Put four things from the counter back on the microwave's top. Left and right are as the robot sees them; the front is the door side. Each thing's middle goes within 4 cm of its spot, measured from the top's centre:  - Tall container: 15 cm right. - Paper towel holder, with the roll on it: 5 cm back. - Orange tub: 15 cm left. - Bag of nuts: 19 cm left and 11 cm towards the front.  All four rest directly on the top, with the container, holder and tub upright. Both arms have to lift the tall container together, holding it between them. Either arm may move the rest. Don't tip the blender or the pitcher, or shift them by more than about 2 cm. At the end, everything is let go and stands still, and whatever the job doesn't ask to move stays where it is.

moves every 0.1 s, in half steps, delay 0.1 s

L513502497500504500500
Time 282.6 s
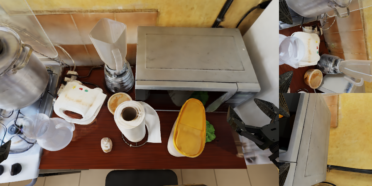C564 R583623305473527592596501528095e580642178 L395624278532558575592500461095e409636181

L525504496500506500500
L557512491500514500500
L583518486500522500500e524498463
L605522481499528498500e530494454
L607524474498528501500
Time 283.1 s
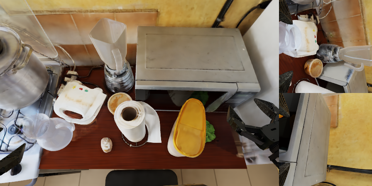C564 R583623305473527592596501528095e580642178 L411627276543558570585500447095e414636176

L617528477498532501500
L620532477497532500500
L611552479496528501500e526470436
L602570478495526504500e518452425
L579596474488518507500
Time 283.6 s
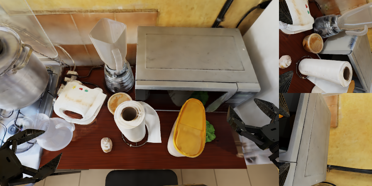C564 R583623305473527592596501528095e580642178 L439638272557560556569503427095e420633165

L564610478485514507500
L547620479483510508500
L532624480483504511500
L526616482485502510500e464466490
L525608483486504508500e464478503
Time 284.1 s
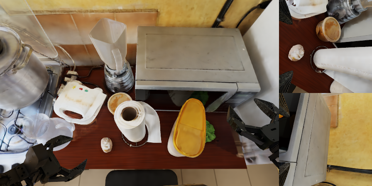C564 R583623305473527592596501528095e580642178 L448666269553571547565501424095e418623156

L516590485489504509500
L517570489491502505500
L511544494494502502500
L508526497
L503512500
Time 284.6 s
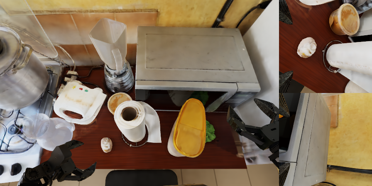C564 R583623305473527592596501528095e580642178 L450682267550576541564500423095e413621157

L502506499
hold
hold
hold
L510514510
L521526517
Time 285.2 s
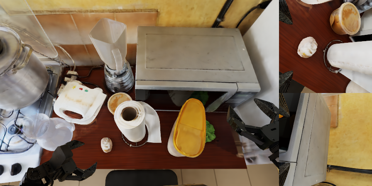C564 R583623305473527592596501528095e580642178 L451684268550577541564500423095e413623159

L535544528
L546558535
L546558535
L541552529
L527536522
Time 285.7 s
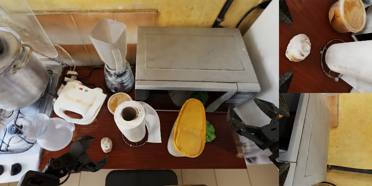C564 R583623305473527592596501528095e580642178 L460698275549577541564500423095e413630167

L518520514
L507508509501500502460
L504502505500498500460
L503500500500500500460
L503500500500500500460
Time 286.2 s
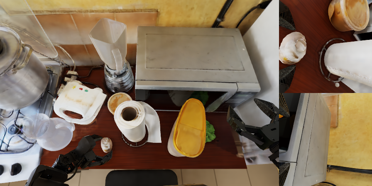C564 R583623305473527592596501528095e580642178 L462700277549577541564500423061e414633170

L500492500500500500461
L498488497500500500466
L493466495500500500467
L489452493500500500467
L489440496
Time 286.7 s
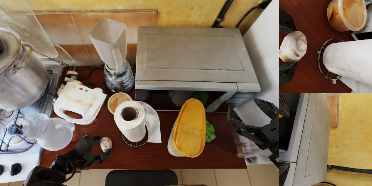C564 R583623305473527592596501528095e580642178 L462694276549577541564500423056e413632169

L488436491
L493458498
L497486500
hold
hold
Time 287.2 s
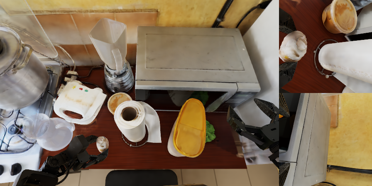C564 R583623305473527592596501528095e580642178 L460687275549577541564500423056e412631169

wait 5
L502484506502502499490
L503468513500504497490
L506430533505508493490
L508396549508514491490
L507378558511516491490
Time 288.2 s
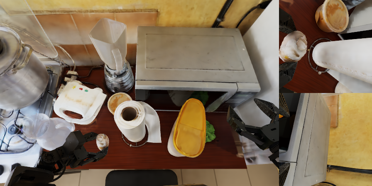C564 R583623305473527592596501528095e580642178 L463674279557574537558496419056e408633177

L507374563513514490490
L508372562513514490490
L507372563513514490490
L508370565513514490490
L508372565513514490490
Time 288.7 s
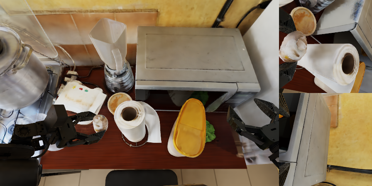C564 R583623305473527592596501528095e580642178 L466643291569565532545496411056e401635206

L522378570511512494490
L535388574508510497490
L563408577505506503490
L557450567504502505490
L553456548501498507490
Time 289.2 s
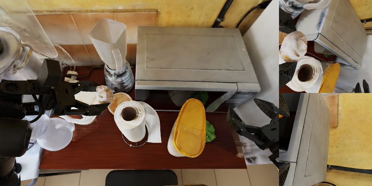C564 R583623305473527592596501528095e580642178 L477621308573561529538499407056e398624240

L572470556494490512490e471356606
L598470576492484519490e507332639
L626474589490480526490e553324664
L642476600489478531490e600326673
L639498597489478531490e614354652
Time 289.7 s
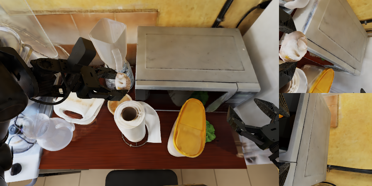C564 R583623305473527592596501528095e580642178 L493620319568567529542497409055e402608259

L628524592492480532490e619382623
L591548571494486525490e586424577
L547558537498496514490e537474527
L512544519
L510528503
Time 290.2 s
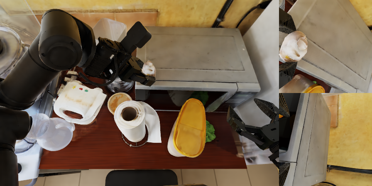C564 R583623305473527592596501528095e580642178 L512629332555577532550500413055e415593275

L506512501500500500534
L504506499500500500534e483472498
L503500500500500500530e484470500
L489504506501500504514
L496502501
